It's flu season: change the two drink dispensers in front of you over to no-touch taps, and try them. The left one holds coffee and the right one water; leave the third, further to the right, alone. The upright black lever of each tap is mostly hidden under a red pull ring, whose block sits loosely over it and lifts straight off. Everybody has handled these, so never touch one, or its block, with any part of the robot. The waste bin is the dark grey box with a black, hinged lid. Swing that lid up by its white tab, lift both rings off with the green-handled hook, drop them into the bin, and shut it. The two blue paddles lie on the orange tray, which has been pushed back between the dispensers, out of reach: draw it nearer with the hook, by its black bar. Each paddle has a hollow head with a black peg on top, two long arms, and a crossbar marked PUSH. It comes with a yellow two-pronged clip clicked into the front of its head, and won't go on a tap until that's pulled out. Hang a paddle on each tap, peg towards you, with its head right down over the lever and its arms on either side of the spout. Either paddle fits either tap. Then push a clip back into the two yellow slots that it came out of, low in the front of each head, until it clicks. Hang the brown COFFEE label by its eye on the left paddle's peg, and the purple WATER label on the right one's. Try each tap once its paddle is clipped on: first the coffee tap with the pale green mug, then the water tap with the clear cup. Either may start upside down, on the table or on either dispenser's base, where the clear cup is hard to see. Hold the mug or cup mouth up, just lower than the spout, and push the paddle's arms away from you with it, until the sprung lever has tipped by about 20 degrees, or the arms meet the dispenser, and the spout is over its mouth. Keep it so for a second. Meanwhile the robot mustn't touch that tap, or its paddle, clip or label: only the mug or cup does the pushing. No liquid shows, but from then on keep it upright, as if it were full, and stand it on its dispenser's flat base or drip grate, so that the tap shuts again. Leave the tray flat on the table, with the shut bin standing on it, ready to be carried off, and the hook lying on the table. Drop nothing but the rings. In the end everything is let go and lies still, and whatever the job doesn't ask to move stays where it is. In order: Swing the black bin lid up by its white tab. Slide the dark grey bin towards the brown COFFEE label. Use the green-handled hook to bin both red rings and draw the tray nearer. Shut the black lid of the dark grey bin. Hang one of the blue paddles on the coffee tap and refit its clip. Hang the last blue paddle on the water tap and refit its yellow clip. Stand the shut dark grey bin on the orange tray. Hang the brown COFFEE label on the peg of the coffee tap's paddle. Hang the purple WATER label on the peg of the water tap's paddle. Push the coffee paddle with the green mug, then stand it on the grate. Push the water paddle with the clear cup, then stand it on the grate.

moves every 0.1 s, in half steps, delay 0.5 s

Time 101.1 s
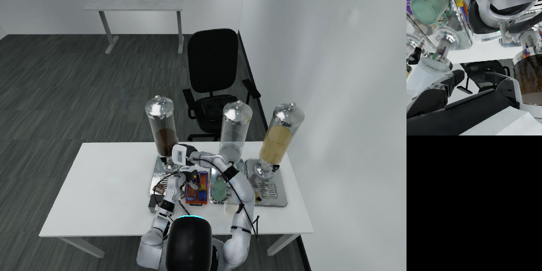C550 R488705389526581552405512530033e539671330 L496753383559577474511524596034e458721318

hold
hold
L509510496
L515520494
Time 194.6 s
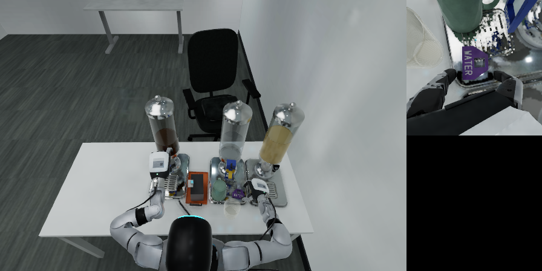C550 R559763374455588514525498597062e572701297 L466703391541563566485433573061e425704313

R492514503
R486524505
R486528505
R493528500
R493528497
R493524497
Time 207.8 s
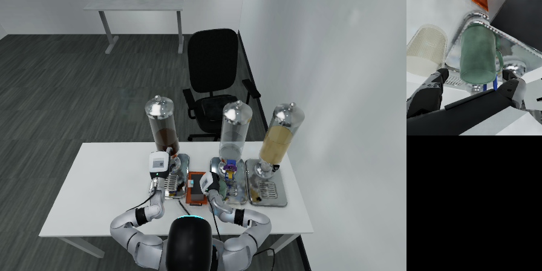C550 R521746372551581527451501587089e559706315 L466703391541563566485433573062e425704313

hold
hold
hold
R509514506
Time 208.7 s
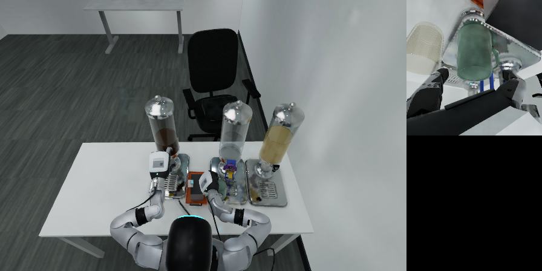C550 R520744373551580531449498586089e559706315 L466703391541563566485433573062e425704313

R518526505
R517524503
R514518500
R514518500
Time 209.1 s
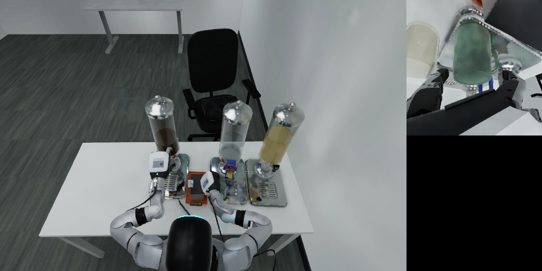C550 R522747375550580533448497586089e560707314 L466703391541563566485433573062e425704313

R514520500
R514522500
R513518498
R509512496
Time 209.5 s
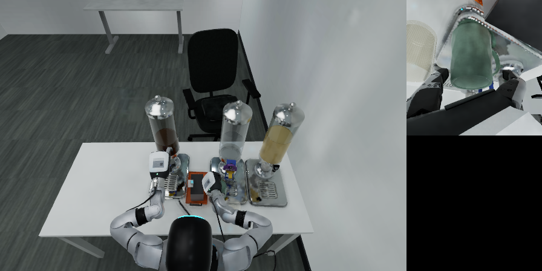C550 R523751376550580533448497586089e560707313 L466703391541563566485433573062e425704313

R507510495
R507510495
R507508495
R507508495
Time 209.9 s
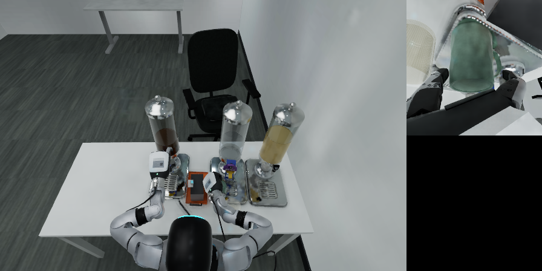C550 R525752377550580533448497586089e560708313 L466703391541563566485433573062e425704313

R505508497
R506506498
R504502499
hold
hold
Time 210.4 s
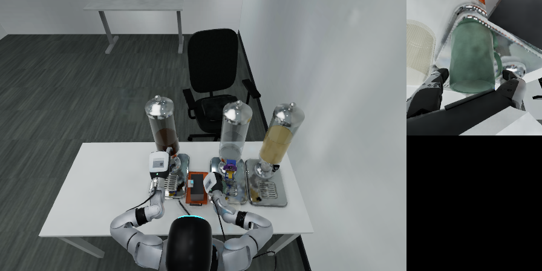C550 R525753377550580533449497586089e560708312 L466703391541563566485433573062e425704313

hold
hold
R497498499500500500460 L499502498501506487532
R497500499500500500460 L497504495500512476532
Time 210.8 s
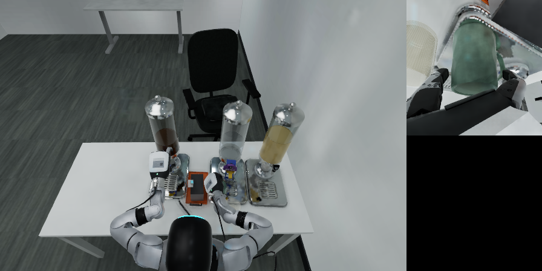C550 R526754376551580531450499586089e560708312 L466703391541563566485433573062e425704313

R497500499500500500460 L497498492501516466518
R498500501500500500460 L498486494504516463505
R498500501500500500460 L500480493504514461500
R498498501500500500460 L499482491502512460500
R496478498499498503490 L499484488499510460500
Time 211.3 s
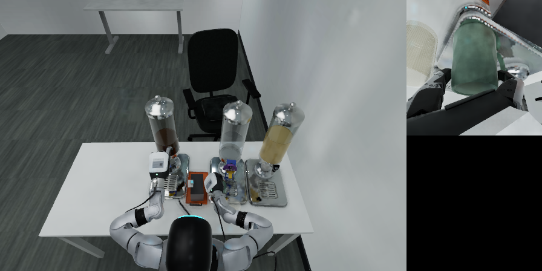C550 R526754376551580531450499586075e560708312 L465704390544562565484434573082e425705311

R495458496501498504490 L498488487497510461500
R485434489500498517490 L498490487495508465500
R474420484502498528490 L498492487496506469500
R472422480501498533490 L499494488495506472500
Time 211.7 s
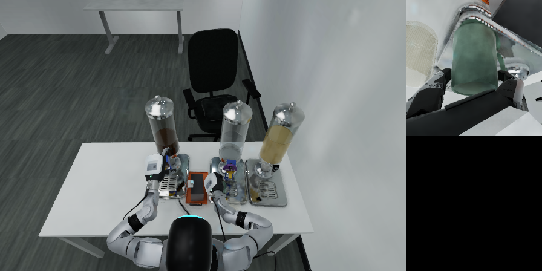C550 R526754376551580531450499586074e560708312 L464705389559553561477438575090e423709303

R464422479500498539490 L499498484493506468500
R459420480502498545490 L499496481492508464500
R458426481502500549490 L497500478490506461500
R457434484504500551490 L500498476492508460500
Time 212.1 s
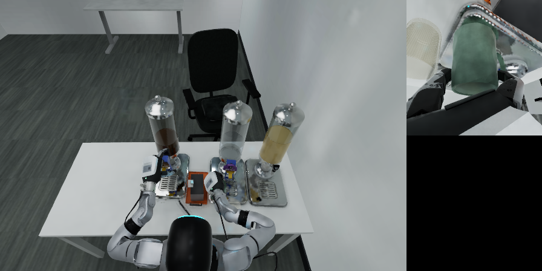C550 R525748374547583530449498586074e562705312 L463704387573538557466447578090e424713298

R461450486501500550490 L498500472492508460500
R463456489501500550490 L500500471492508460500
R465462492501500550490e503528473 L497502468490508461500
R467466494501500550490e500536471 L499504467490508461500
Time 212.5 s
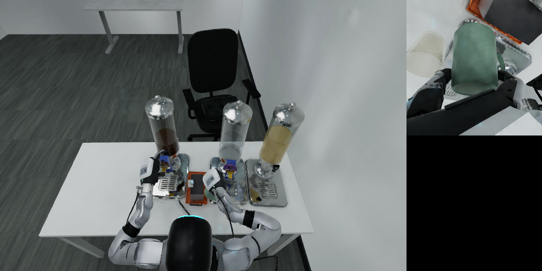C550 R519736370527592529450488586074e566701310 L461704385579526555459457580090e425716294

R470468499501500548490 L498506462492508460500
R472470502501500548490 L497508461492508460500
R474478501499500547490 L498512458493510459500
R476484500496500547490 L499516457493512459500
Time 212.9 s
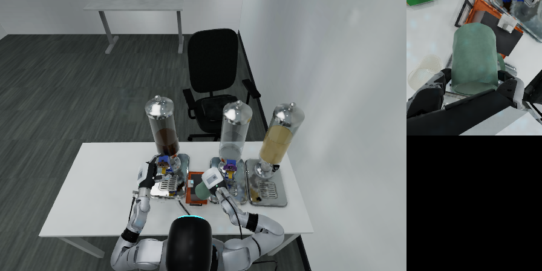C550 R511730367500596528456475586074e568702306 L458705381584511553451472583090e427719288

R481488504493500546490 L498522455493512459500
R485490506491500547490 L498528455490510458500
R488490508490500548490 L503530454492512457500
R491490508489502547490 L507532454492512457500
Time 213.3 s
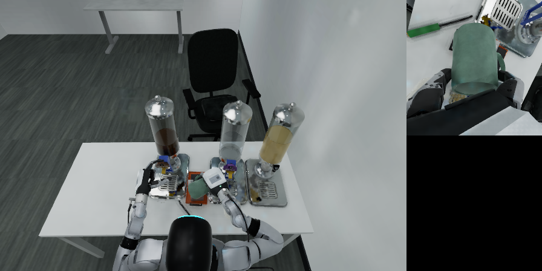C550 R505727365472593526465465587074e567708301 L455709376585495552448488584090e430722281

R494490509486502546490 L513536455492514457500
R496490508486502546490 L520536455492514457500
R495492503484502547490e479530480 L530536460492514457500
R494492499484504547490e475532478 L539534461491512455500
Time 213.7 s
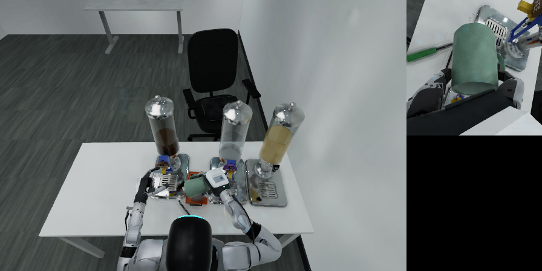C550 R502726366448583521476462590074e566713296 L453714369584480550449504586090e434723273

R487492492486504546490 L546532468490512454500
R482496488486504546490 L552530469490510454500
R469500480490502546490 L555524474491510455500
R467502477495500542490 L553518478492508460500
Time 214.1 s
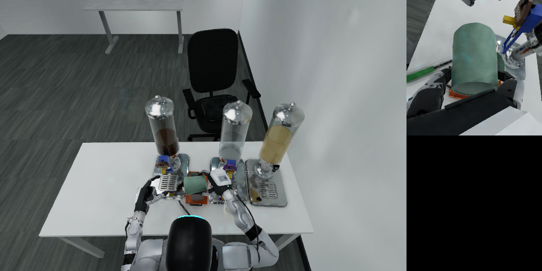C550 R501726367431570516487465593074e564716294 L452721364581467549454517587090e439724267

R466502475498500536490 L548510481493508466500
R471498479499496523490 L535502483497506475500
R474498479500496517490 L531500486497506478500
R474498479500496517490 L531498488497504478500
